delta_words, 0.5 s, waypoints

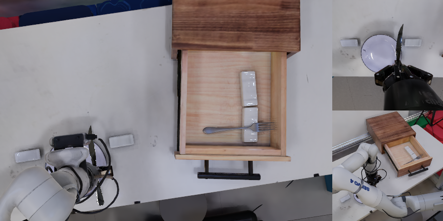R -198 917 -106, 2 100 1, 99 -2 16, 10. Camera 1003, 0 100 7, 100 0 0

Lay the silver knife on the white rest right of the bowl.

R right 74 down 43 away 9 tipleft 1 close 10
